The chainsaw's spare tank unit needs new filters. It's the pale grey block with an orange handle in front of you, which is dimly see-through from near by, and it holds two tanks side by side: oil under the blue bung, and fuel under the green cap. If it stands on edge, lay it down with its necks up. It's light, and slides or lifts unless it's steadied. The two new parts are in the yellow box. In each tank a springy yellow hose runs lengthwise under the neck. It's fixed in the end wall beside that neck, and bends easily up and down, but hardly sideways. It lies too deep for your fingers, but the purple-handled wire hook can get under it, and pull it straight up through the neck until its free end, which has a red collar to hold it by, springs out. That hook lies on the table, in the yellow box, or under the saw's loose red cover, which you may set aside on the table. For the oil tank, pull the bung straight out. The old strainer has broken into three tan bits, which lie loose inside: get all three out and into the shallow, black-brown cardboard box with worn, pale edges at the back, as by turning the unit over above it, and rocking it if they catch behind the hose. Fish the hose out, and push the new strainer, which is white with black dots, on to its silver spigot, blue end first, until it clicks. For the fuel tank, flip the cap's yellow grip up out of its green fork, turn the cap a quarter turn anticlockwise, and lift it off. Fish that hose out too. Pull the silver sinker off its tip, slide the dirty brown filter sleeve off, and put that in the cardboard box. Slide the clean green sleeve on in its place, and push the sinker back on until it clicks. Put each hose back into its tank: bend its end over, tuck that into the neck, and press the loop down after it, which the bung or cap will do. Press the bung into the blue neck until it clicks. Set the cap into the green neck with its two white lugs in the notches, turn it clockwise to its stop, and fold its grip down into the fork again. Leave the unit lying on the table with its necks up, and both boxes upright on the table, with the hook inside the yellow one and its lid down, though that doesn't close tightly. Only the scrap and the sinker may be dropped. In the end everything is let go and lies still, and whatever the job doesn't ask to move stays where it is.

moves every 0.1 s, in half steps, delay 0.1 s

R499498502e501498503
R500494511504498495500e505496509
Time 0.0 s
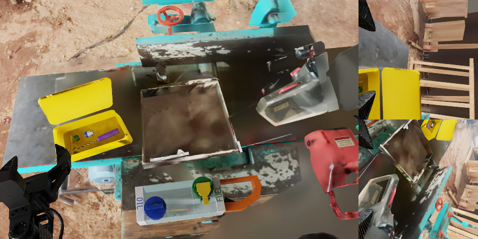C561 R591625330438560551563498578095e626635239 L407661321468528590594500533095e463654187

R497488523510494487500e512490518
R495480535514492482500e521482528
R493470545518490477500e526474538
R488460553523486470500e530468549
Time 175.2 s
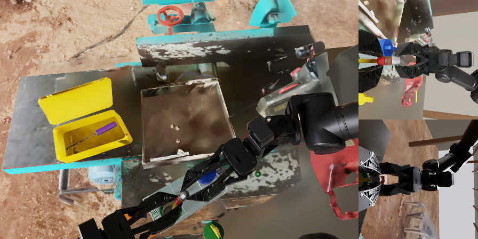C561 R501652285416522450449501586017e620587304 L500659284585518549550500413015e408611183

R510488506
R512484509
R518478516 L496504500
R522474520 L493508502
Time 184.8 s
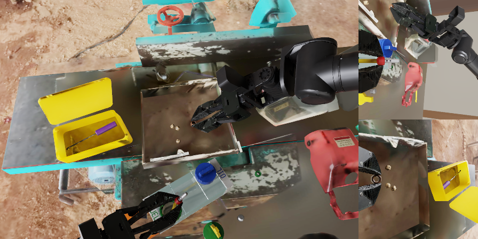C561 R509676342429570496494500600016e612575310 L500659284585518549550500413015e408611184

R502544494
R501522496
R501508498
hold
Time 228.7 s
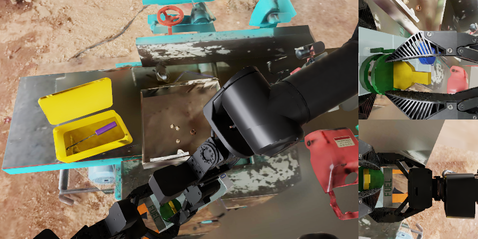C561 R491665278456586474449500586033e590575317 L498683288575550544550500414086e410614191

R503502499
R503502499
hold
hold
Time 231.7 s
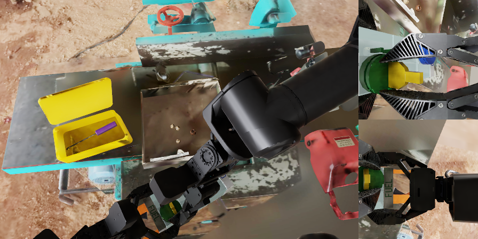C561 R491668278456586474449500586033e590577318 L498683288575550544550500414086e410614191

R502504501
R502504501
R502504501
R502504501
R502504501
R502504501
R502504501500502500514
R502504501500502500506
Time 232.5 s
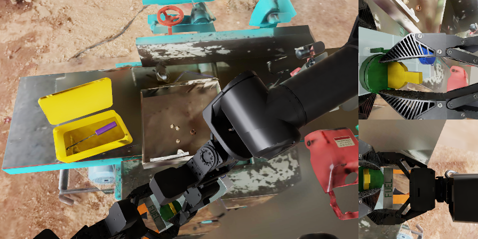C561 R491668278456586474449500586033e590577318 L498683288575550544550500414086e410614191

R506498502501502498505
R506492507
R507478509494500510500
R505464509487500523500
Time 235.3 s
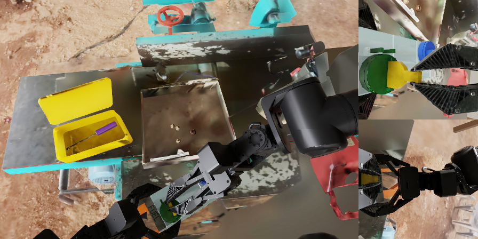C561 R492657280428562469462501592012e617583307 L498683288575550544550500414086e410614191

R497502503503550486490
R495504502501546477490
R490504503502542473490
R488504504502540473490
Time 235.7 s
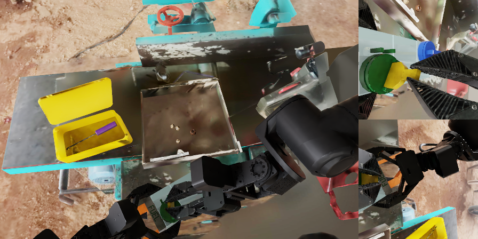C561 R492658281430571497499503600012e611583310 L499683288575550544550500414086e410614191

R489504506500542472490
R489506506498544473490
R490506509494544476490
R491506512492544477490
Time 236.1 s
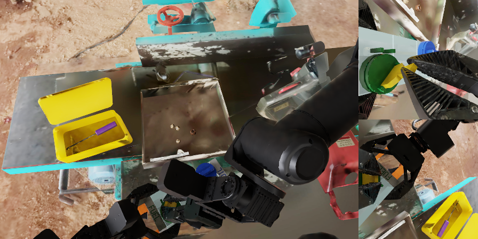C561 R490659282445583514528502596012e595583316 L499683288575550544550500414086e410614191

R491508512491546479490
R491508512491548479490
R497506514490550483490
R501506513490552487490e450486502
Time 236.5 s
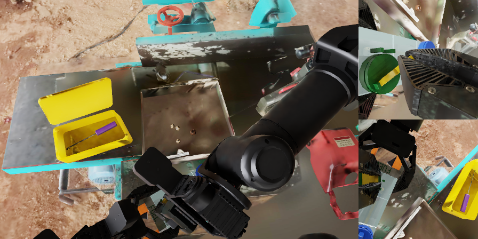C561 R490660284468592524563501578012e579585318 L499683288575550544550500414086e410614191

R504506512491552490490e452478501
R504504512493548491490
R499510513489532489490
R494514515485518490490e483474500
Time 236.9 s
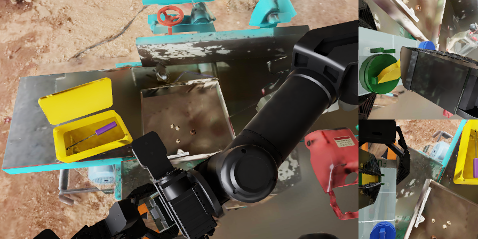C561 R491661286484596525586501552012e571584318 L499683288575550544550500414086e410614191

R491520518485506490490e489462500
R491522518488494491490
R492524516488494493490
R493524512486498492490
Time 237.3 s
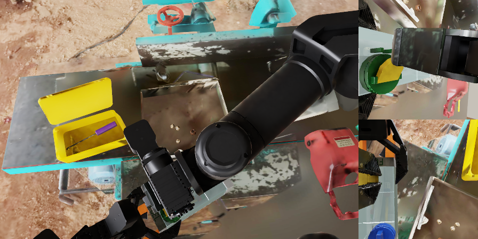C561 R489664288492599514587500550012e569580318 L499683288575550544550500414086e410614191

R494524510488500493490e490498498
R496522509490502494490e487500499
R498520506491500494490
R498520506491500494490
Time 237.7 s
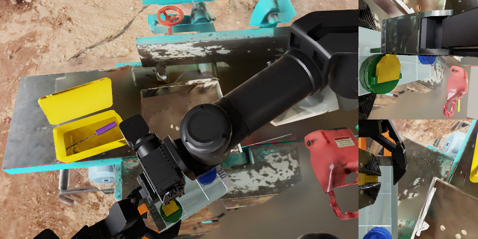C561 R489668289496600505586501551012e568580318 L499683288575550544550500414086e410614191

R498520506493502495490
R498516506495502496490
R498510506
R498508506
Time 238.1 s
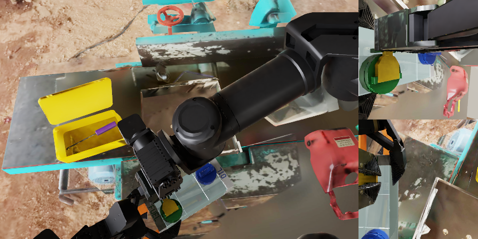C561 R489671289499600500586500551012e566581318 L499683288575550544550500414086e410614191

R498508506
R498508506
R498508506
R498508506
R498508506
R498508506
R498508506502502501519
R498506506502502501519
R501506503501502498515
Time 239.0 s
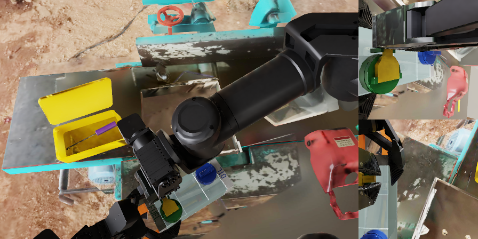C561 R488671290499600501586501551019e566581318 L499683288575550544550500414086e410614191

R503502499499500497506
hold
hold
hold
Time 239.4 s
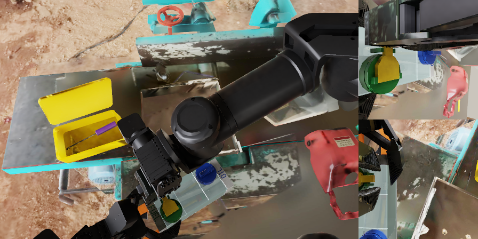C561 R488671290499600501586500551029e566582318 L499683288575550544550500414086e410614191

hold
L498500499500500500514
L498500499500500500509
R500482500 L496500499500500500508
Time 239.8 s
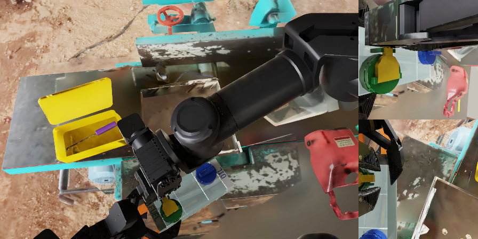C561 R488671290500600501586500551029e566581318 L499684287575550543550500413088e410614191

R500462500 L495494502500500500505
R523434513506488507500 L468470489499500504500
R551422524510476513500 L442448477499500508500
R583428539517464517500 L430434476500498511500
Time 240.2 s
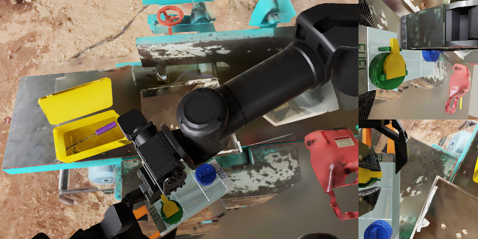C561 R492663290498600502583500556029e572578318 L495682283574553541550498413094e408611188

R601440549520456521500 L432434477501498509500
R614446549518454520500 L425428488499494508500
R616446550518456520500 L420426496496486509500
R593452543516466519500 L416416527499470508500
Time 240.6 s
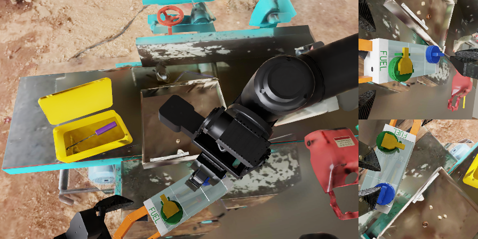C561 R513652298482598510558502581029e599571315 L480671277570559541553496415094e405598177

R571460537513476516500 L415412550497458507500
R537478521507488509500 L415414563495454507500
R509490510 L416412570497452507500
R499496502 L422424583497452507500
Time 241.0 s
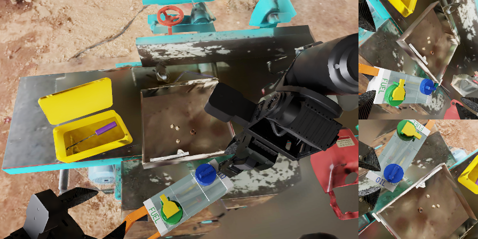C561 R524646304473595513545500589029e618571306 L465659283555564553573493432094e404590172

L428434594497452507500
L435450610497452507500
L442458619497454507500e498536609
L449466622496454505500e508542621
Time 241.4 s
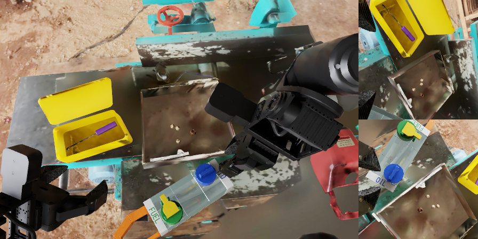C561 R525646303472595513545500589029e618571306 L450650299530570564593493464094e403590182

L454472622495454502500
L453478619495454502500
L452474621495454502500
L453476619494454504500
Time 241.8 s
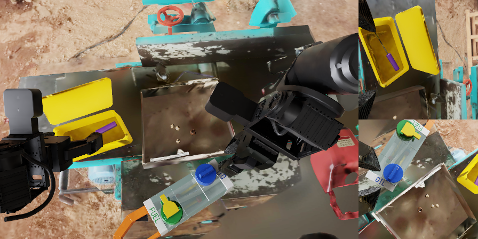C561 R524646304472595514545500589029e618571306 L439647322504575566600496498094e406597207

L451476618494454504500
L464478597495462502500
L470478576497470501500e552492581
L483482543500484500500e531498542
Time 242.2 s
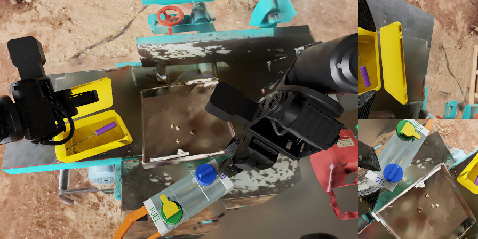C561 R524646304472595514545500589029e618571306 L429645345481579558595500531094e416596230

L495486517503494499500
L496490505
L498488506
L498486506
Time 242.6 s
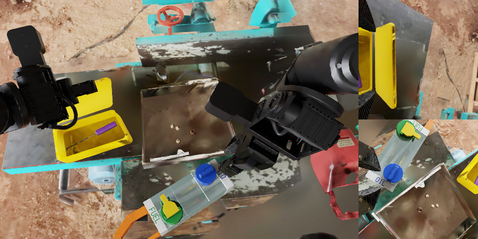C561 R524646304472595514545500589029e618571306 L428645348479580557594500535094e419596235

L498486506
L500486506
L500488506
L500488506
L500488506
L500488506
L500488506
L499490504
L499492504
L499494502
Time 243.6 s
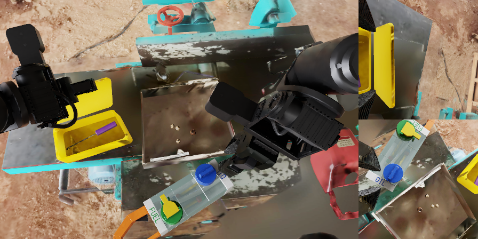C561 R524646304472595514545500589029e618571306 L428644348479579557594500535094e419596235

L499494502
L499496502
L499496502
L499496502
L499496502
L497496501
L497496501
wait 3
L494506515500500500460
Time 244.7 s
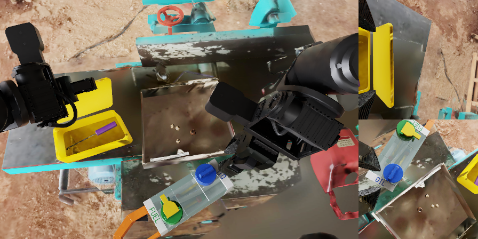C561 R524646304472595514545500589029e618571306 L428643348479579558594500535094e420595236

L489512528500500500460
L484524545499500502460
L480530557499502502460
L483538549498500499470
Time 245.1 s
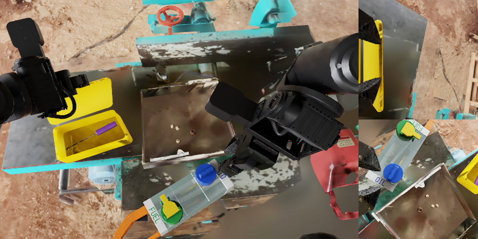C561 R524646304472595514545500589029e618571306 L425646356479578558594499535055e423594240

L483540536498498499480
L496536511497500501490
L502524490
L514512465
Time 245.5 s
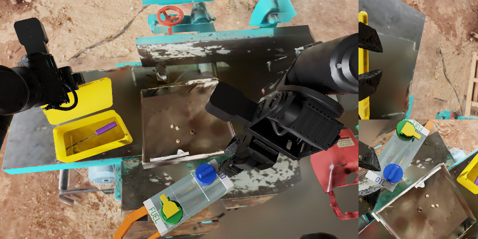C561 R524646304472595514545500589029e618571306 L423652362479579558594500535031e427593245

L522506444
L529508438
L529514438
L529524438
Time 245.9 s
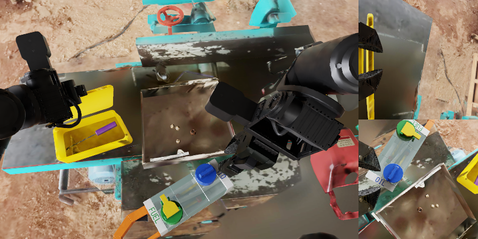C561 R524646304472595514545500589029e618571306 L426653353478579558594501535031e422597238

L526530439e482548452
L527540438493500495500e489544461
L529548438488500493500
L526554446491502496500
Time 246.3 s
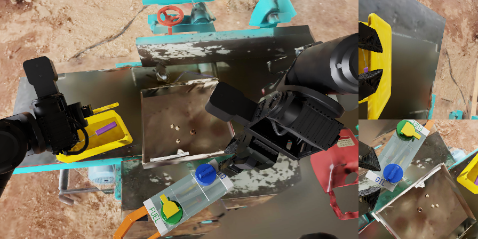C561 R524646304472595514545500589029e618571306 L431658339479581555594500535031e418606228

L522560451494502498500
L517562457
L513556467
L511544478
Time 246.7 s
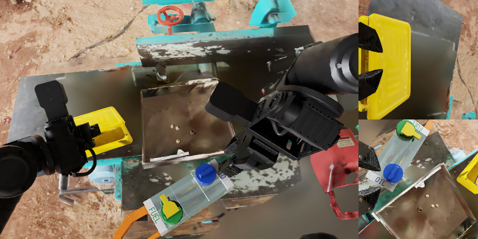C561 R524646304472595514545500589029e618571306 L434668331480582553594500535031e416611222

L509540482
L509530488
L507526488
L505514493
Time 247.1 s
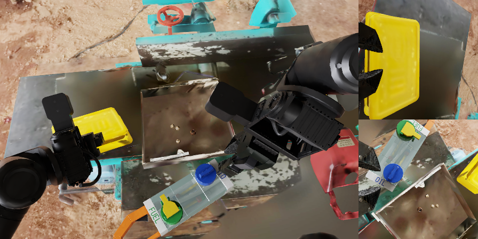C561 R524646304472595514545500589029e618571306 L435674329480583553594500535031e417613220

L504508495
L503504497
L503504497
L503504497
L503504497
L503504497
L503504497
L503504499
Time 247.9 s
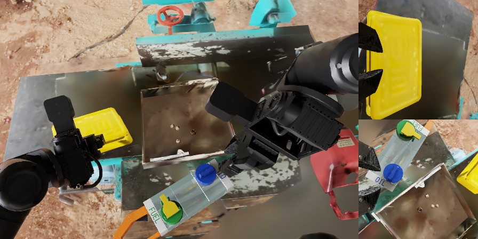C561 R524646304472595514545500589029e618571306 L436675328481583553594500535031e417614219

hold
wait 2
R500500500500500500531 L505480487500500500529
R500500500500500500531 L508460475500500500529
R500500500500500500523 L505420459500500500523
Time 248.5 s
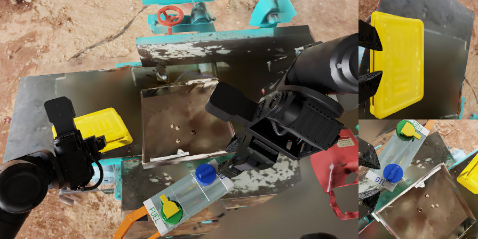C561 R524646304472595514545500589036e618571306 L436675327480583552594500535037e416614219

R500500500500500500509 L499390448500500500509
L495392459
L493412469
L496454483
